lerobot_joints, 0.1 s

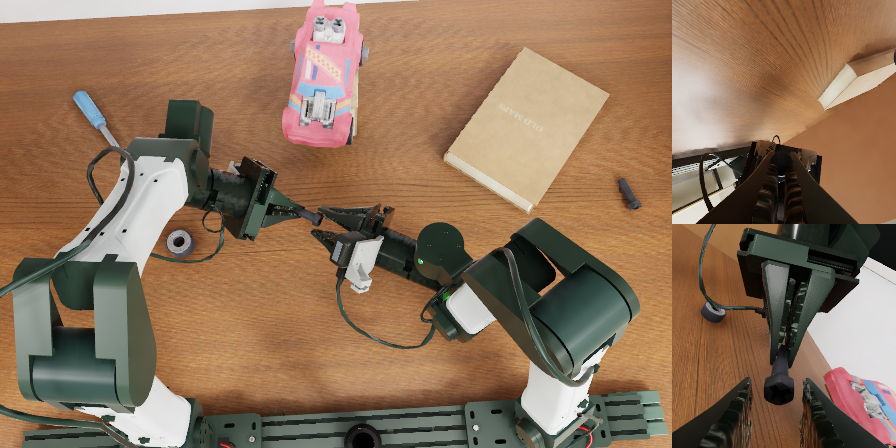R joints 34 112 22 85 -28 -41, 289 43 126, 47 88 -7, 70 -33 64, 35. L joints -6 102 66 -49 51 -59, 311 83 127, -2 -78 -62, 78 -40 48, 11. Camera 16 28 886, 33 -1 -94, -5 -100 -1
{"right_j1.pos": 33.5, "right_j2.pos": 111.6, "right_j3.pos": 22.1, "right_j4.pos": 85.0, "right_j5.pos": -28.1, "right_j6.pos": -40.8, "right_grip.pos": 38, "left_j1.pos": -6.0, "left_j2.pos": 102.3, "left_j3.pos": 66.2, "left_j4.pos": -48.9, "left_j5.pos": 51.3, "left_j6.pos": -59.4, "left_grip.pos": 12}

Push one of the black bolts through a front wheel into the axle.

{"right_j1.pos": 33.5, "right_j2.pos": 112.0, "right_j3.pos": 22.6, "right_j4.pos": 84.8, "right_j5.pos": -27.8, "right_j6.pos": -40.4, "right_grip.pos": 39, "left_j1.pos": -6.0, "left_j2.pos": 102.3, "left_j3.pos": 66.2, "left_j4.pos": -48.9, "left_j5.pos": 51.3, "left_j6.pos": -59.4, "left_grip.pos": 5}
